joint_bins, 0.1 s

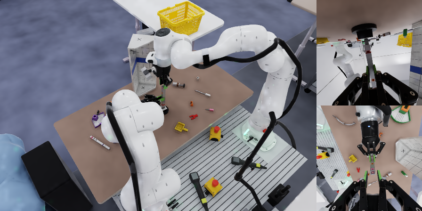R joints 34 9 13 -94 -3 101 -34, 428 14 242, 0 0 -100, 99 -11 0, 37. L joints -12 14 -4 -135 -96 99 -28, 431 27 130, -9 -99 -6, 100 -9 1, 18. Camera -274 578 1171, 50 -38 -78, -60 -80 0

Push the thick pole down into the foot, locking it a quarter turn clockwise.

128 128 128 127 128 129 128 111 128 128 128 128 128 128 128 0
